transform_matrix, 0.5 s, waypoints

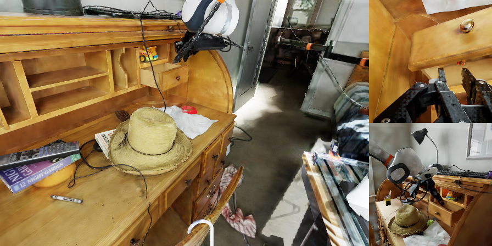R 658 -384 274, 46 -37 -81, 62 78 0, 24. Camera 385 461 439, 24 -84 -48, -95 -31 6
matrix: -0.630 0.624 0.462 0.658 0.502 0.781 -0.370 -0.384 -0.592 -0.001 -0.806 0.274; gripper: 0.024

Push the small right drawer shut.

matrix: -0.635 0.597 0.491 0.623 0.468 0.802 -0.371 -0.387 -0.615 -0.006 -0.789 0.228
